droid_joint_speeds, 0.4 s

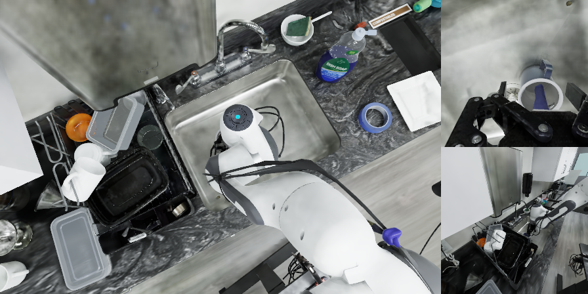R joints -16 46 4 -99 -9 145 18, 639 -151 14, -2 -5 -100, 43 90 -5, 88. Camera 491 14 975, 19 -12 -97, -56 -83 0

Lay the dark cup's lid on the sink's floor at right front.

[-0.01, 0.03, 0.03, 0.02, 0.02, 0.03, 0.00, 0.00]
